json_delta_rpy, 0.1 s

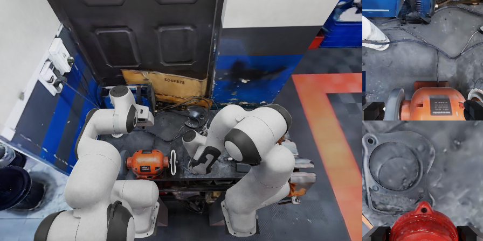R 235 -72 58, -10 -26 -96, 89 -45 3, 64. L 322 267 319, -1 2 -100, 0 -100 -2, 78. Camera -143 24 1181, 50 1 -87, -1 -100 -2

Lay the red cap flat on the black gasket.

{"right": {"position": {"x": -0.7, "y": 4.5, "z": -5.8}, "rotation": {"roll": 0.1, "pitch": 0.1, "yaw": 0.4}, "grip": 0.75}}
